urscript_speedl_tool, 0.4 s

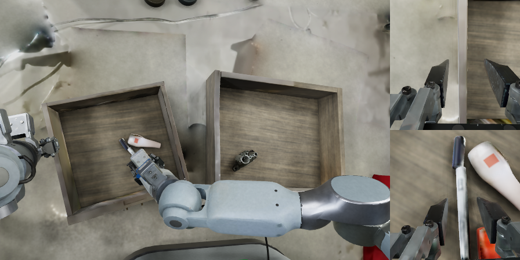R 1 845 6, -32 88 35, 74 0 67, 34. L -219 695 38, -5 98 20, 97 0 26, 39. Camera 871, 21 97 12, 98 -21 0

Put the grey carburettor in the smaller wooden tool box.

speedl(in_tool([0.043, 0.014, -0.116, 0.05, 0.01, -0.11]), a=5) # right
rq_move(166) # right
speedl(in_tool([0.000, 0.000, 0.000, 0.00, 0.00, 0.00]), a=5) # left
rq_move(156) # left
